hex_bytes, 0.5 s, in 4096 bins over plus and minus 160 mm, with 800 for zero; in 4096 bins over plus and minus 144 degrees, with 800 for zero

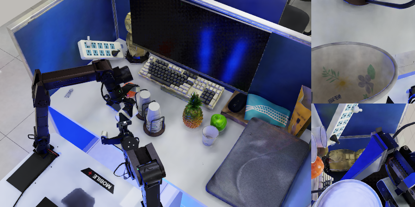R -143 1066 738, -30 -6 95, 7 -100 -4, 61. L -128 1063 765, 30 92 -26, 74 -39 -55, 62. Camera 1241, 0 79 61, 100 0 0

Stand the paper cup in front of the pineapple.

7EA7F85AC8007F97FD00E8018097F6800803895553
